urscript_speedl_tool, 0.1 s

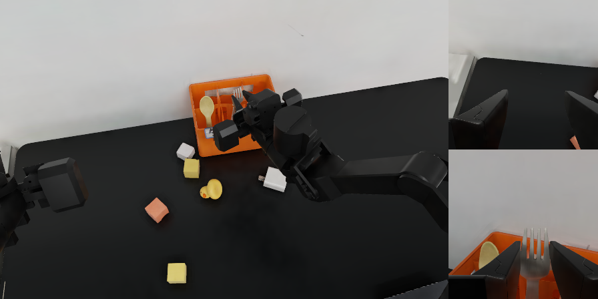R 32 551 436, -48 14 87, 87 -1 48, 20. L -284 433 204, -21 61 76, 96 -1 27, 45. Camera 740, 0 87 50, 100 0 0

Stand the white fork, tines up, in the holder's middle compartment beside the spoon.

speedl(in_tool([-0.026, -0.001, 0.002, -0.01, 0.03, -0.07]), a=5) # right
rq_move(214) # right
speedl(in_tool([0.000, 0.000, 0.000, 0.00, 0.00, 0.00]), a=5) # left
rq_move(121) # left
